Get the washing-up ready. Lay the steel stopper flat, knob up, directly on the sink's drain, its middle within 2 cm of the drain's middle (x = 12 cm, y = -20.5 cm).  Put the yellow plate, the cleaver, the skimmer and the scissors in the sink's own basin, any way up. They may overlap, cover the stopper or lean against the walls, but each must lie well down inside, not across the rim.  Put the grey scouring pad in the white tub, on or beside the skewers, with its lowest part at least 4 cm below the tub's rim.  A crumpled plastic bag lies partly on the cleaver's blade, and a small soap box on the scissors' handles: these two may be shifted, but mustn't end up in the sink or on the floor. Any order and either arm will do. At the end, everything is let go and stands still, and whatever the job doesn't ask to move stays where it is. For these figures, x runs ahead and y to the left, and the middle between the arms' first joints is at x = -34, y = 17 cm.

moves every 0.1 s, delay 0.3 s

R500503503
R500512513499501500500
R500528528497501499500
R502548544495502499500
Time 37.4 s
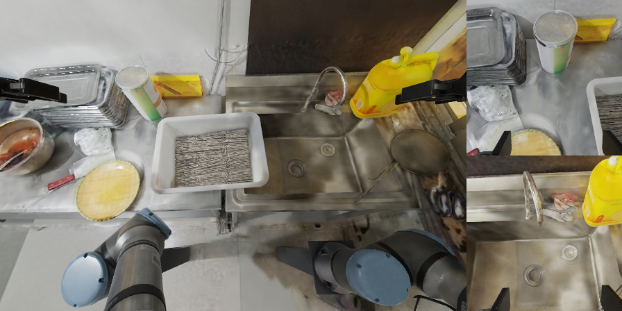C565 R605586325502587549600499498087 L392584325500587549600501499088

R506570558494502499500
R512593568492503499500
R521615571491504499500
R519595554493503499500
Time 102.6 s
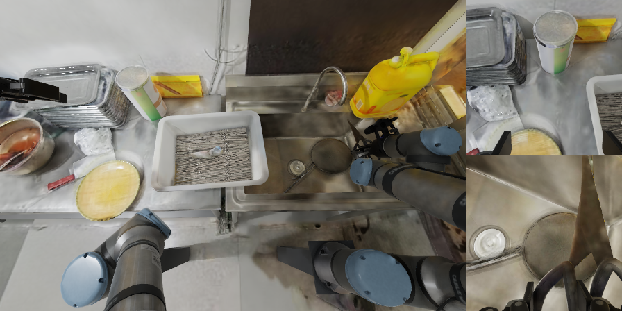C565 R629679340496593536590487542044 L392584325500587549600501499088

R427595548491452494490
R441578537493461495490
R434591532493457495490
R431598524493456496490
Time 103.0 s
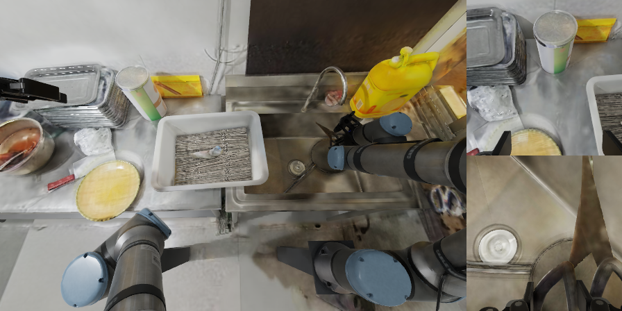C565 R615697354490596526567487573044 L392584325500587549600501499088

R430603518493456496490
R435598511493459497490
R449578505495468498490
R466553501496478499490
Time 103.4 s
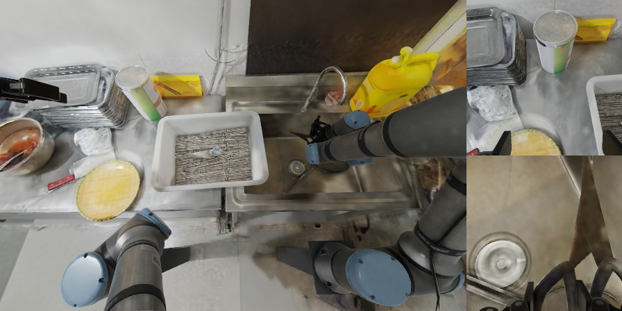C565 R601715362487598517541490591044 L392584325500587549600501499088

R480532500498487499490
R490517500499493500490
R495508500500497500490
R498504500
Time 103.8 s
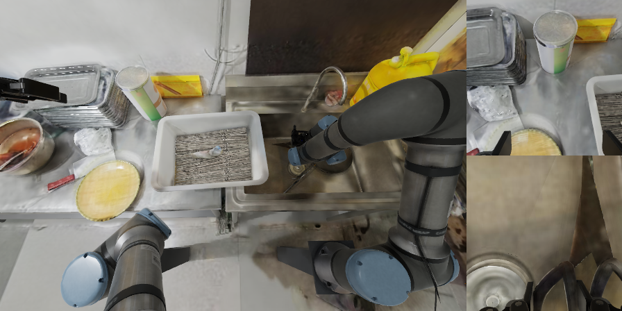C565 R586737365485599507510494599044 L392584325500587549600501499088

R499502501
hold
hold
hold
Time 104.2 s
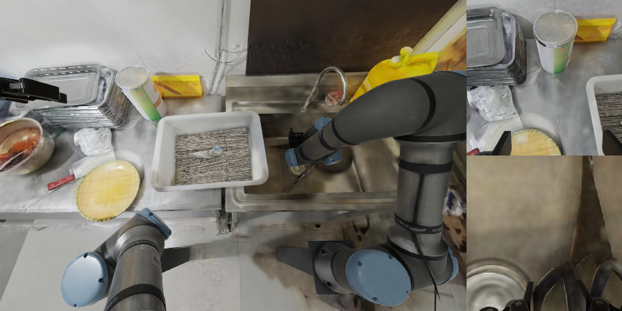C565 R584741365485599506505495600044 L392584325500587549600501499088

R499506500
R499511500
R500514500
R500514500
R500513500
R500510500500500500514
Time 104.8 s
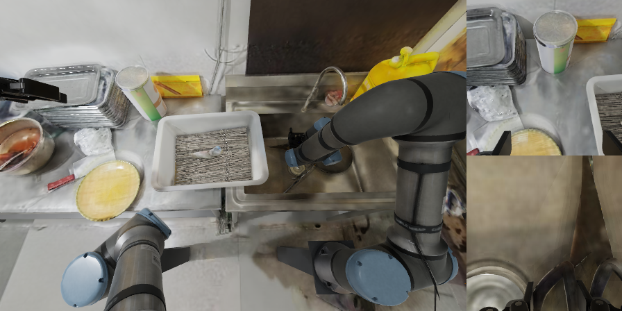C565 R584742365485599506505495600044 L392584325500587549600501499088

R500508500500500500506
R497504499500500500514
R495502497500500500514
R494495496500500500512
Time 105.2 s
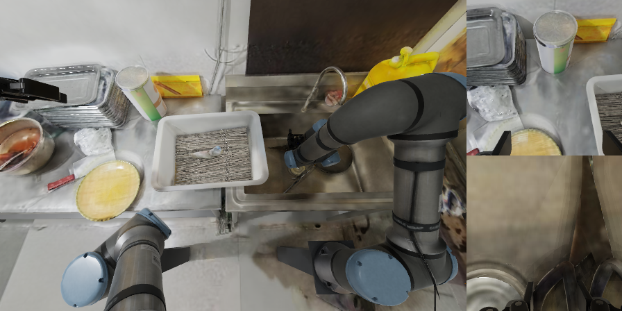C565 R584745365485599506505495600044 L392584325500587549600501499088

R494488495499500500505
R496487496
R496482497
R496480497
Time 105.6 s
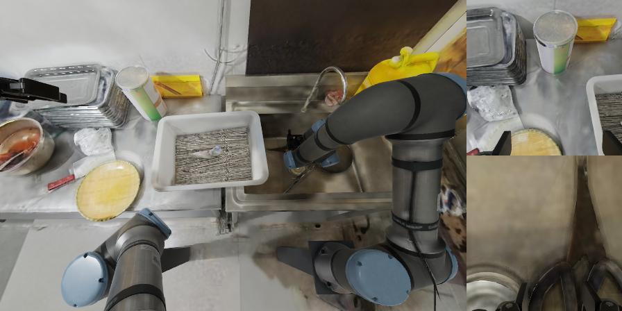C565 R583746365485599506504495600057 L392584325500587549600501499088

R497482497
R498486498
R498491498
R499495499
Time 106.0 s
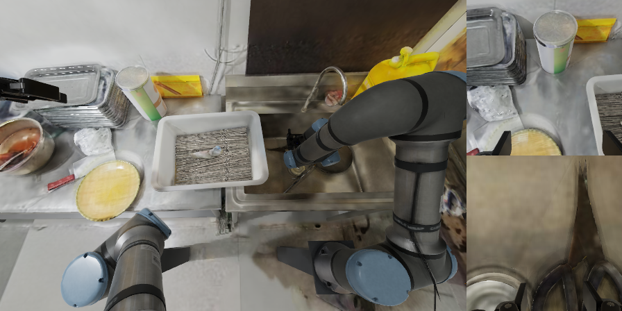C565 R582742364485599505504495600057 L392584325500587549600501499088

R499497499
R500498499
hold
hold
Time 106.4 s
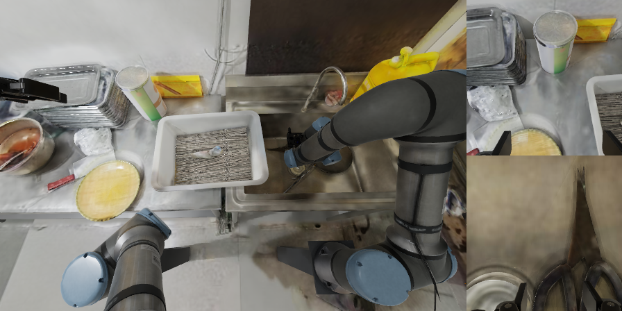C565 R581740364485599505504495600057 L392584325500587549600501499088

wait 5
R507495502500501500500
R526480506500505500500
R557458509500511500500
R593431508499518500500
R582438506499516500500
R608418496499520501500
